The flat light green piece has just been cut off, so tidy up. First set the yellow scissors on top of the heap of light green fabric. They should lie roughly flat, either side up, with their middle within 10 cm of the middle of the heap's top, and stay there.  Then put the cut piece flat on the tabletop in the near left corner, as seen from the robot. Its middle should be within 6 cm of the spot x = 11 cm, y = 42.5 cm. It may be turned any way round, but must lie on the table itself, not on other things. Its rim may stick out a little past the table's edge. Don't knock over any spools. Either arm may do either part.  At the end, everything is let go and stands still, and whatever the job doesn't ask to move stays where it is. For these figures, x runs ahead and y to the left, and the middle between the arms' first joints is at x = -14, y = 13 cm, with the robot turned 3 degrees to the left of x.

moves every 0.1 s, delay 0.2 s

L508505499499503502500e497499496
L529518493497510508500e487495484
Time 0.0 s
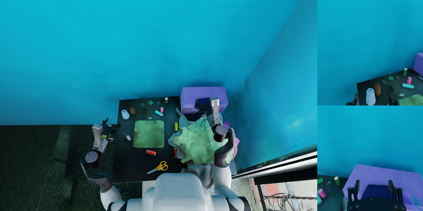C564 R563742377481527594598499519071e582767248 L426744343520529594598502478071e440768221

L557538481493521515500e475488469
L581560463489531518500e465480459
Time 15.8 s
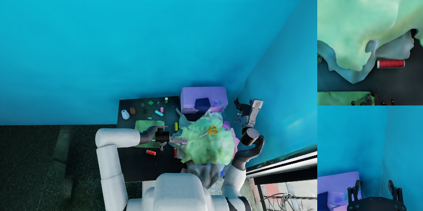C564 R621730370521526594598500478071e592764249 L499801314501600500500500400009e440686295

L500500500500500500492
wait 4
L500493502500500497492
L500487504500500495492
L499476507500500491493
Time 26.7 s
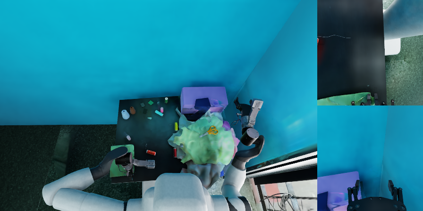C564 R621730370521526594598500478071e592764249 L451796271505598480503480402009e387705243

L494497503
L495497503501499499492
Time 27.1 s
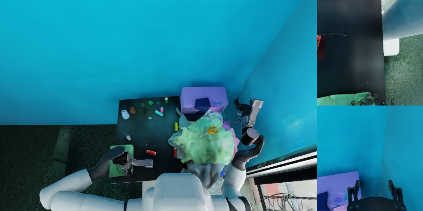C564 R621730370521526594598500478071e592764249 L450795271507598479503479402009e386703240

L495496504
L496496504500499499492
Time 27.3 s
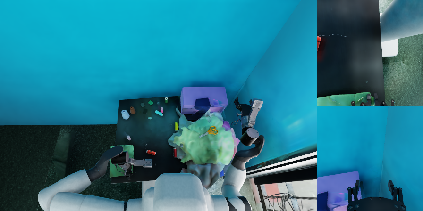C564 R621730370521526594598500478071e592764249 L450794271509597479502478402009e386702238

L498495502499500498492
L497494503500499498492
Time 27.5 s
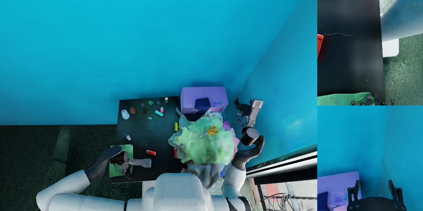C564 R621730370521526594598500478071e592764249 L449793271510597479502479402009e386701237

L497496503
L498496503
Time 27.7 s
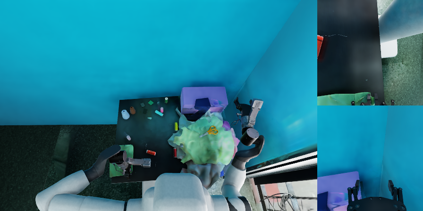C564 R621730370521526594598500478071e592764249 L449791271512597478501478403009e386701237

L499495502500499499492
L499494502499499498492
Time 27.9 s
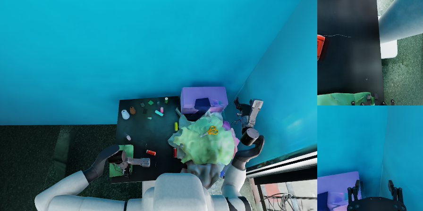C564 R621730370521526594598500478071e592764249 L449791271513597478501478403009e386700235

L498496503
L498496504
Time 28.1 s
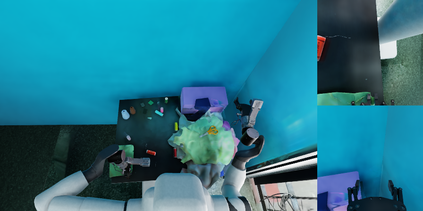C564 R621730370521526594598500478071e592764249 L449789271514596477501477403009e385700235

L499494502500499499492
L500493502500499498492
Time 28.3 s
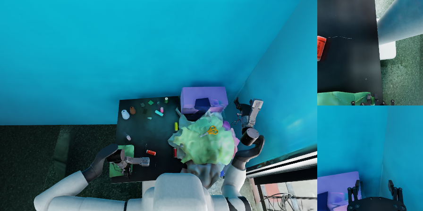C564 R621730370521526594598500478071e592764249 L449789271515596477501476403009e385700235

L499496503
L499496503500499499492
